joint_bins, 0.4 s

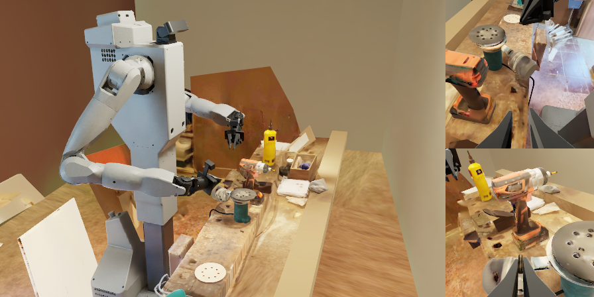R joints 24 -34 10 112 -27 -7 44, 381 -112 189, 41 89 -19, 87 -45 -21, 5. L joints -26 48 1 -120 21 11 61, 344 186 242, 13 -89 -44, -98 -17 5, 17. Camera 955 -1660 944, -32 88 -34, 94 34 0

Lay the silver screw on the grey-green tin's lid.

109 122 138 123 126 139 156 0 130 101 118 132 153 127 128 51
